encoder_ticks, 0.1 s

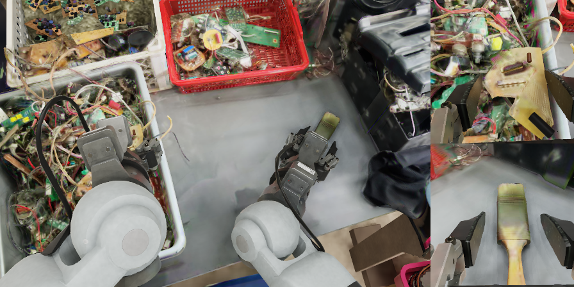R joints -37 90 1 58 38 -1 64, 659 -233 24, 64 -58 -50, -68 -74 -1, 58. L joints 9 -58 37 -91 -104 23 -67, 646 132 152, 63 5 -78, 12 -99 3, 61. Camera 336 35 825, 40 -7 -92, -18 -98 0
1625,3066,2064,2714,2481,2037,2777,58,2147,1388,2468,1010,866,2307,1282,61

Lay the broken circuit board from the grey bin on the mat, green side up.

1583,3028,2043,2875,2543,1997,2818,59,2136,1432,2414,960,799,2314,1305,45
